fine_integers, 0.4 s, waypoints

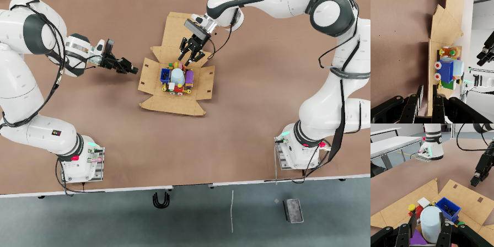R 386 2 143, -56 63 -54, 78 62 -8, 44. L 398 258 61, -17 -87 -47, -9 -46 89, 21. Camera -255 16 1139, 31 0 -95, -6 -100 -1
38570,215,14305,-9846,-19354,-4327,4377,39777,25779,6148,20470,-2003,-1153,2074

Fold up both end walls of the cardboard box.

37234,-3957,16544,-12922,-16285,-3008,1982,39796,25807,6159,20466,-2008,-1159,2021
